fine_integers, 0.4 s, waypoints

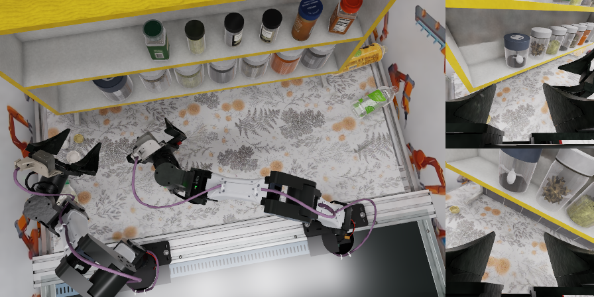R 338 186 164, 94 34 -7, 35 -90 26, 94. L 326 362 234, 83 -55 12, -56 -83 7, 94. Camera 36 42 1130, 22 -4 -98, -18 -98 0
33796,18610,16358,-21495,-6860,-20991,9440,32625,36163,23448,17605,-4617,19359,9375

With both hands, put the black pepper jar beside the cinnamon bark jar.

31993,19695,20413,-20045,-5540,-21297,9437,32626,36164,23447,17605,-4615,19359,9440
